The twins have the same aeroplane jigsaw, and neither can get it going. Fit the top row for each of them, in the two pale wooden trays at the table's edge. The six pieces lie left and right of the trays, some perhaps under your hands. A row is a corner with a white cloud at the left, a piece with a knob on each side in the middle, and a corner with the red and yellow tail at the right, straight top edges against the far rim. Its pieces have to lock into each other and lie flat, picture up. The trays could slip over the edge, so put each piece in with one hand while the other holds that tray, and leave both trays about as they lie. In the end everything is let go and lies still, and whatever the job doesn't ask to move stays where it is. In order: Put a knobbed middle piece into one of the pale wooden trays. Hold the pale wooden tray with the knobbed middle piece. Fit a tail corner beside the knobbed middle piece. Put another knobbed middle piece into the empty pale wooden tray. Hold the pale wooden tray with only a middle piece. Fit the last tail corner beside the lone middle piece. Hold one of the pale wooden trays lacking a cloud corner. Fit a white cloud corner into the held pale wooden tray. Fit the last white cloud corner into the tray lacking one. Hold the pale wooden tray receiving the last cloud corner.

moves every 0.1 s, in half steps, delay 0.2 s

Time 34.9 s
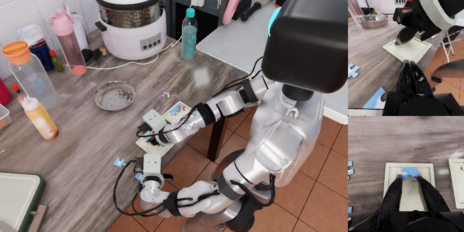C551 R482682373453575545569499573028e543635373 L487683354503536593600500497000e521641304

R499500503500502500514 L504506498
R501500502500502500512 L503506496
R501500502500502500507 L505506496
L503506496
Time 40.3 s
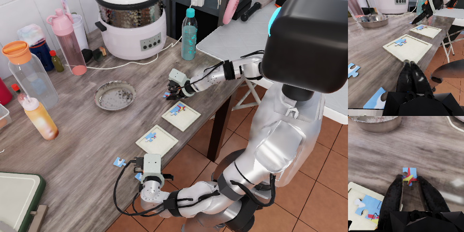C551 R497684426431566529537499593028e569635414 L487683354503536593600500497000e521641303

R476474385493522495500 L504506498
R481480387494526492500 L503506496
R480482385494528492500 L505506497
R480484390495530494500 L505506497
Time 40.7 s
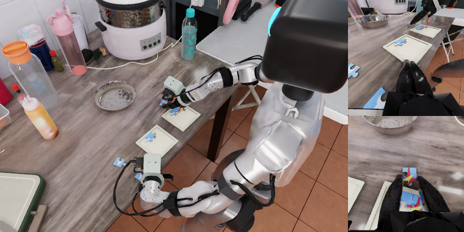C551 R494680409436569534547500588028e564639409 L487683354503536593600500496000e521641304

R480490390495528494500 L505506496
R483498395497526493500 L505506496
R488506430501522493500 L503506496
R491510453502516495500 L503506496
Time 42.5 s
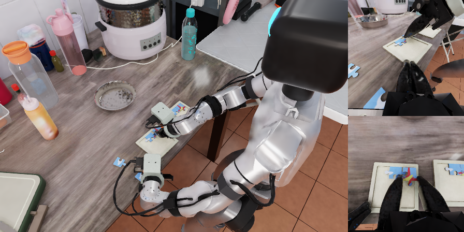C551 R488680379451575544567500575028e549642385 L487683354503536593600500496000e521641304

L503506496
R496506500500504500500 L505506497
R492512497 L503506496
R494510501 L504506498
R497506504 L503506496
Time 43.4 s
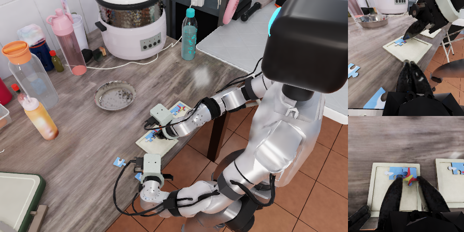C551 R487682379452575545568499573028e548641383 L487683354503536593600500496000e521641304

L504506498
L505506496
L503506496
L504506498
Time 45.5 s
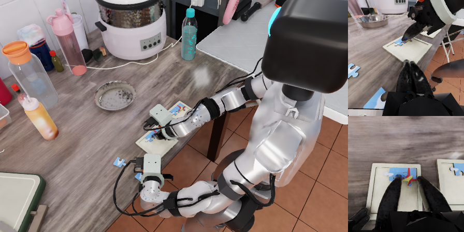C551 R487682379452575545568499573036e548641383 L487683354503536593600500497000e521641304

L503506496
L505506496
R502492499 L505506497
R501482497 L504506498
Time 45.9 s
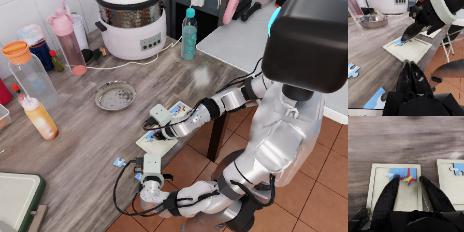C551 R487682379452575545568500573039e548641383 L487683354503536593600500496000e521641304

R506476495500492504461 L504494498
R513478494503484510461 L504480500
R526482485508464521476 L506470504
R538482477513448531500 L502462504
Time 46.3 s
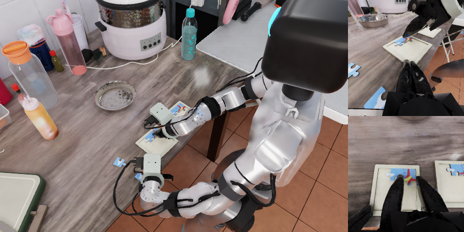C551 R487680379450574545567500574015e549642385 L487683353503538593600499497000e521640302

R546482467517436539500 L495462509504492500540
R547480455516430543500 L486462509505484502540
R546486453514430542500 L478466500500464500534
R546492458513434540500 L469468491495448498514
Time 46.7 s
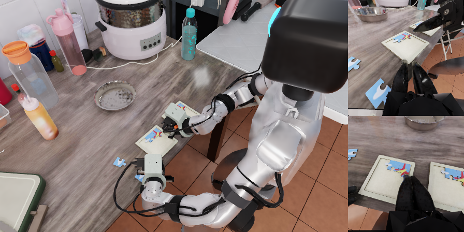C551 R495679378428560533544502590000e560647396 L488682351502543590600495500020e523637294

R536500465509448533500 L466468485492438497500
R526504472505462524500 L461466488494432496500
R513504485502480513500 L458468482491430495500
R508504498502494504500 L458470478491428495500
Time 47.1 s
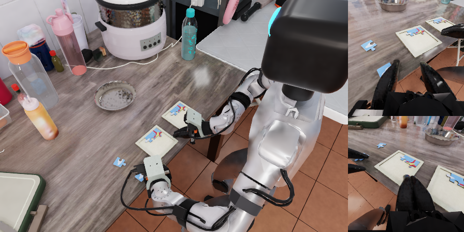C551 R502678373409541508509500600000e571647404 L485682345476553581595494532043e527633285

R504504500 L462474476489432496500
R504504500 L465476477489434496500
R504504500 L470478484493450499500
R504504503 L477482493499464498500
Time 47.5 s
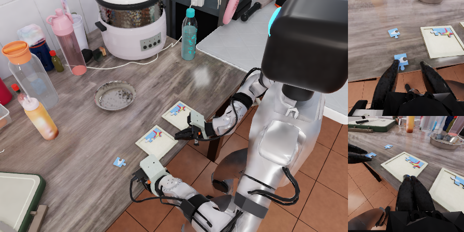C551 R503679371407537503503500600000e573647405 L479682338448564557573497569043e529631282

R503504501 L482480504505482502500
L486476511509492505500
L487474515510498506500
L488474517510498506500
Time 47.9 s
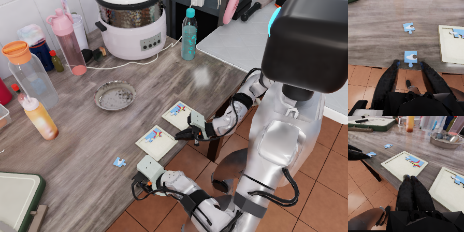C551 R504679371408538503503500600000e573648405 L477683334441569542558501581043e529632283

L488476517510498506500
L488476517509498505500
L489480514509498505500
L493486508506500504500
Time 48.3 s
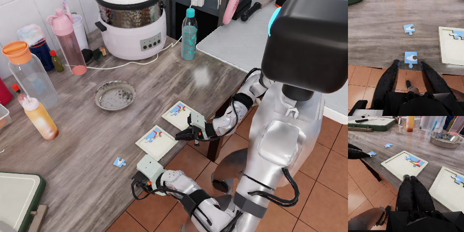C551 R504679371408538503503500600000e573648405 L477682335440568542557500582043e529632283

L495492504
hold
hold
hold
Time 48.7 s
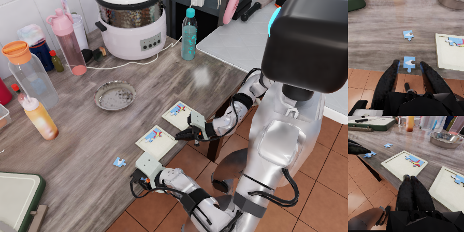C551 R504679371408538503503500600000e573648405 L475680336438565544557499582043e529632283

R499508498 L502510499498504501500
R497518495500498500500 L504518498498508501500
R498520496 L503526496498506501500
R500520496 L505530497
R505520496 L505526496
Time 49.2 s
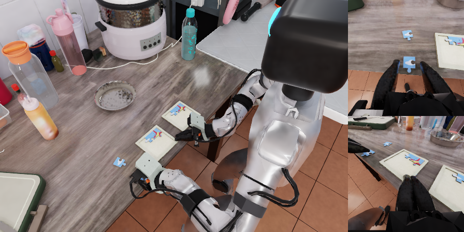C551 R503681371408538504504500600000e574648404 L475681337439565546559499581043e529632283

R505520496 L505522493
R505512496 L505516496
R505512497 L504510498
R507512497 L504508498497502499478
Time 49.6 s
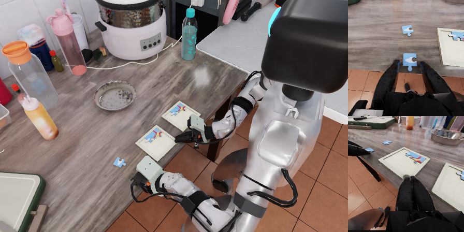C551 R503683371407537503504500600000e574649403 L476684336439565546559498581043e530634284

R507512497 L504508498497502499478
R507512497 L505508497497502499487
R507512497 L505508497497502499494
R507512497 L505508497496500497494
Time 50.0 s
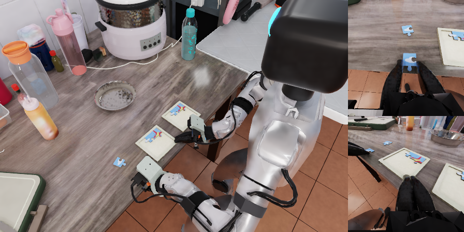C551 R503683371407536503504500600000e574650402 L476685336439564546559499580028e530634284

R507512497 L505508497498500496494
R505510497 L504496498498500496504
R504508498 L502484499
R504506498 L502476517497500495500
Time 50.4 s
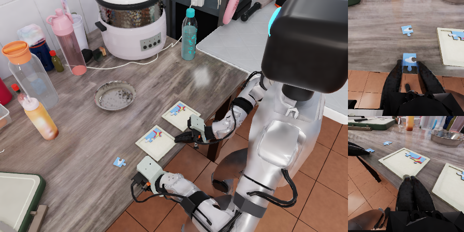C551 R503683371407536503504500600000e574650402 L476685336439564546560499580028e529634284

R504506498 L499468534498500496500
R504506498 L497466577497504495500
R504506498 L503472607495506489500
R504506498 L506486624490508485500
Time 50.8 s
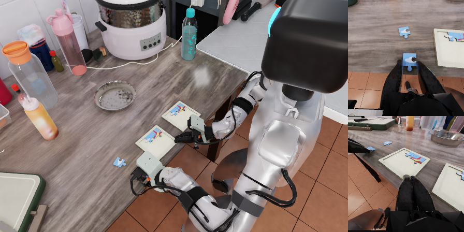C551 R503683371407536503504500600000e574650402 L476682340441568545561500579028e526633286

R504506498 L508500612485506483500
R504506498 L505514580487504486500
R504506498 L506520557491502491500
R504506498 L498514523496500495500
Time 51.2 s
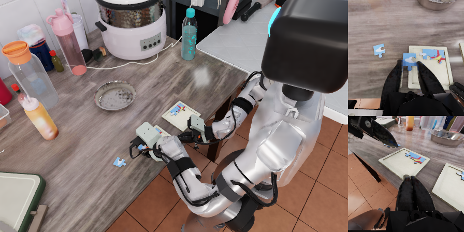C551 R503683371407536503504500600000e574650402 L477679362449573545565499576028e518636301

R504506498 L496498515
R504506498 L492490506
R504506498 L493488508
R504506498 L493488508
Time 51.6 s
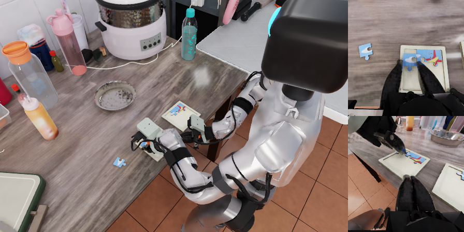C551 R503683371407536503504500600000e574650402 L478682366453578542565499576028e516637308

R504506498 L493488508
R504506498 L495490507
R504506498 L495492504
R504506498 L497494504
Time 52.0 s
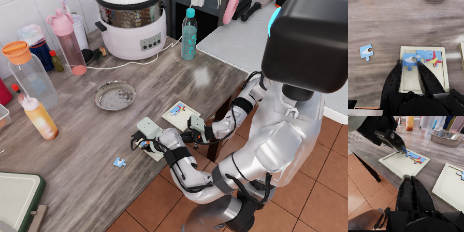C551 R503683371407536503504500600000e574650402 L478682366453577542566499575028e516637308

R504506498 L497496504
R504506498 L498496501
R504506498
R504506498
